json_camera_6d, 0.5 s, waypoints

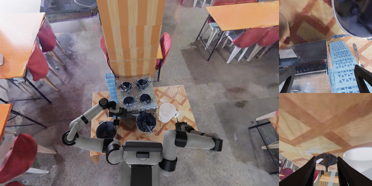R 367 292 1376, -1 -5 100, -99 16 0, 32. L -168 183 1194, -2 49 87, -100 -3 -1, 89. Camera 1398, 2 -50 -87
{"right": {"position": [0.367, 0.292, 1.376], "rotation": [0.155, 0.987, 0.046, -0.988, 0.155, -0.001], "gripper": 0.032}, "left": {"position": [-0.168, 0.183, 1.194], "rotation": [-0.019, 0.872, -0.490, -1.000, -0.028, -0.010], "gripper": 0.089}}

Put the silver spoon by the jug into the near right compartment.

{"right": {"position": [0.390, 0.222, 1.293], "rotation": [-0.369, 0.929, 0.016, -0.919, -0.367, 0.141], "gripper": 0.000}, "left": {"position": [-0.168, 0.183, 1.194], "rotation": [-0.019, 0.872, -0.490, -1.000, -0.028, -0.010], "gripper": 0.090}}
